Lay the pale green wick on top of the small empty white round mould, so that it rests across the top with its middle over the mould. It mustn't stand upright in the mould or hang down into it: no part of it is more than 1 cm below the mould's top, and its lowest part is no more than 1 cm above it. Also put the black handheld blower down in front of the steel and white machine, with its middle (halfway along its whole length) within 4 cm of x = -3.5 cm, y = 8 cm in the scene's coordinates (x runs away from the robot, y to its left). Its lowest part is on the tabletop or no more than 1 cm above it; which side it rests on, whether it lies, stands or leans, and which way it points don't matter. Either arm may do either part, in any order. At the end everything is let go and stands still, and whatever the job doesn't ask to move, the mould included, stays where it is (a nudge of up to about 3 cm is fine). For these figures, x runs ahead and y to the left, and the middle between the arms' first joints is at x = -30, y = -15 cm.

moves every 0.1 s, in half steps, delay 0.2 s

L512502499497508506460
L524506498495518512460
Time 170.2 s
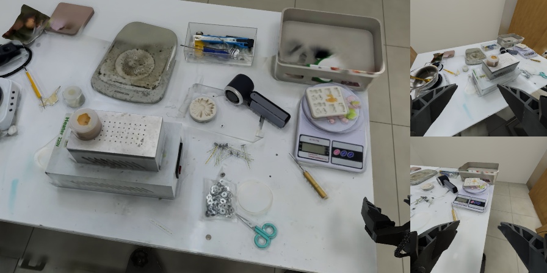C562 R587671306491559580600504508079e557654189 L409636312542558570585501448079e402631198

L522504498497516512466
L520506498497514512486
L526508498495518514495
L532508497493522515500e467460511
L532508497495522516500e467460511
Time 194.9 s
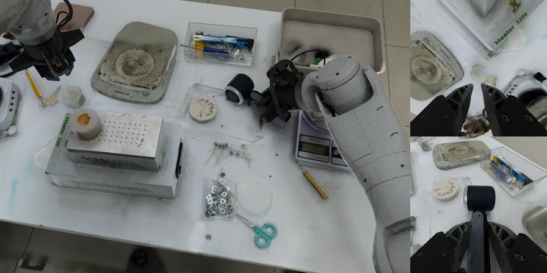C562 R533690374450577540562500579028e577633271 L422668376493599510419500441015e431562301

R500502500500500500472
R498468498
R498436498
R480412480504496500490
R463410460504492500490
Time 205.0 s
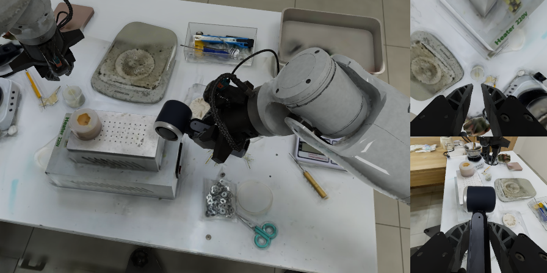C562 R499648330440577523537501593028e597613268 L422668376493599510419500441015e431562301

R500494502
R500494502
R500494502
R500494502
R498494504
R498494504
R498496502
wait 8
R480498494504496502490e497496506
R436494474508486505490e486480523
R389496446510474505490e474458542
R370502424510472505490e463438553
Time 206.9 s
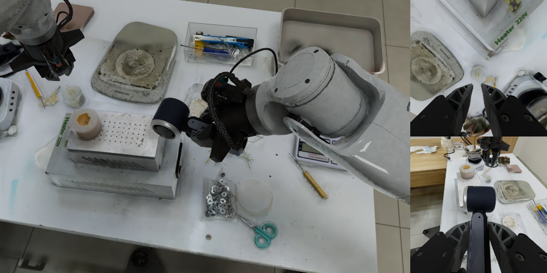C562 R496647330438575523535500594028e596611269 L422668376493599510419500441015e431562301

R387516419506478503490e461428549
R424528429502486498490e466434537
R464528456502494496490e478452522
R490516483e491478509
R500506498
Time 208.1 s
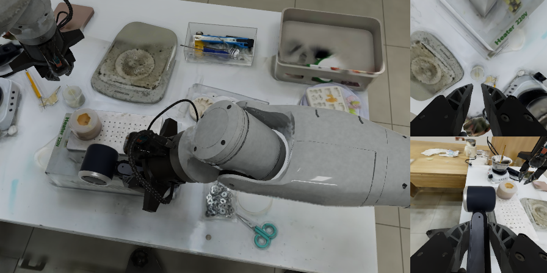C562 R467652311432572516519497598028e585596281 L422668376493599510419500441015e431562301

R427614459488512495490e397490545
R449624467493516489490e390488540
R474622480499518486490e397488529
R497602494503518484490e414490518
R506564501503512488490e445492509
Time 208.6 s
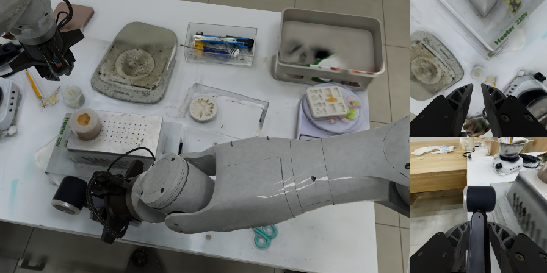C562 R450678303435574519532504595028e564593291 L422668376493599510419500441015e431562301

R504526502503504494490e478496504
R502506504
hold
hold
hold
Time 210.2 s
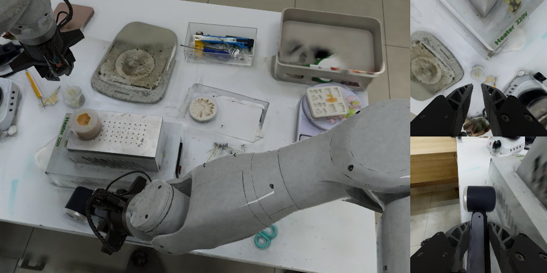C562 R451688304440577524537500593028e554593293 L422668376493599510419500441016e431562301

R500508498
R498508498
R498510498
R498508498
R500508498
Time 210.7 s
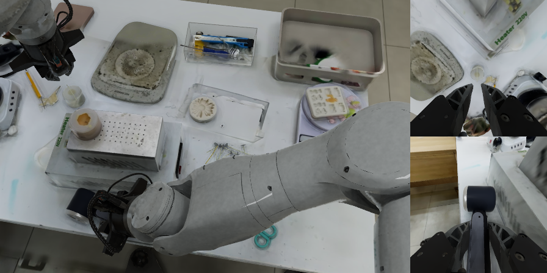C562 R451690304440577524537500593028e554595293 L422668376493599510419500441016e431562301

R500512498
R500500500
R500500500500500500490
hold
hold
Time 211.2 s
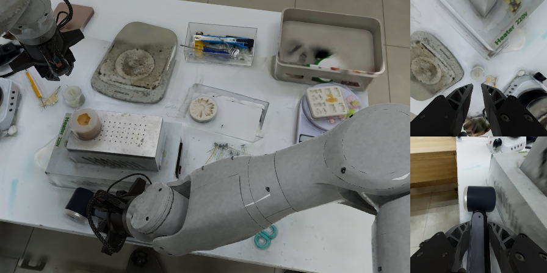C562 R450691304440576524536500593028e553595293 L422668376493599510419500441016e431562301

hold
hold
R500500498500500500520
R500500498500500500520
R500500498500500500518
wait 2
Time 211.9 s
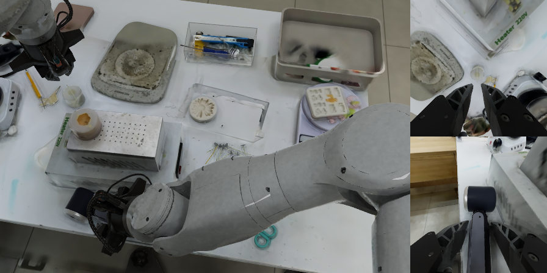C562 R450690304439576524536500593046e553595293 L422668376493599510419500441016e431562301

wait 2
R500472500
R502440500498500498500
R512412499
R524402496
R529422493
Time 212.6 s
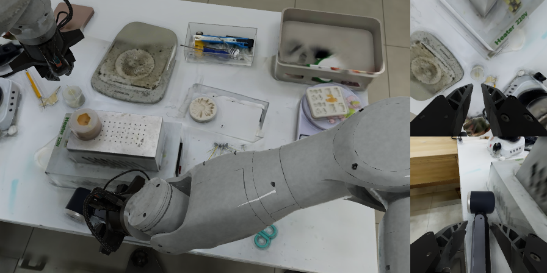C562 R451684303440577523537501593048e555591292 L422668376493599510419500441016e431562301

R527440494
R516470497
R506488503
hold
hold
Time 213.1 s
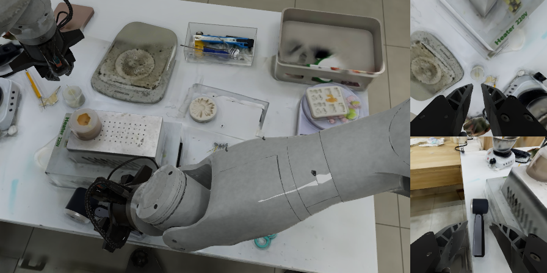C562 R456669302440576524537500593048e563581290 L422668376493599510419500441016e431562301

hold
hold
hold
hold
hold
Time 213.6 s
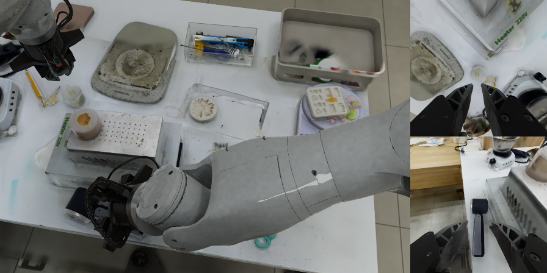C562 R456669302440577524536500593048e563581290 L422668376493599510419500441016e431562301

hold
hold
hold
hold
hold
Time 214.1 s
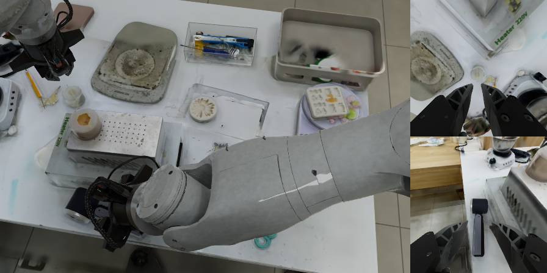C562 R456669302440577524536500593048e563581290 L422668376493599510419500441016e431562301

hold
hold
hold
hold
hold
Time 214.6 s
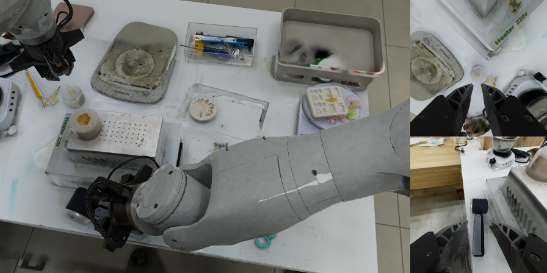C562 R456669302440577524536500593048e563581290 L422668376493599510419500441016e431562301

done
